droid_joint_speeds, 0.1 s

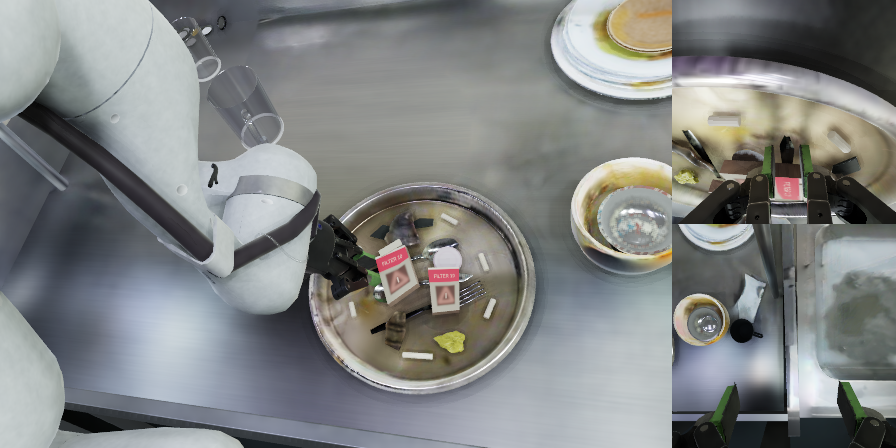R joints -3 -62 -7 -161 -3 125 -7, 346 -353 384, 44 1 -90, 3 -100 0, 88. L joints 12 17 -15 -151 -93 159 -23, 395 248 -2, 20 -42 -88, 93 38 3, 26. Camera 4 1 721, 51 35 -78, 20 -94 -28

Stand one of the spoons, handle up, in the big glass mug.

[0.00, 0.00, 0.00, 0.00, 0.00, 0.00, 0.00, 0.00, 0.02, 0.00, 0.01, -0.01, -0.02, -0.05, 0.05, 0.99]
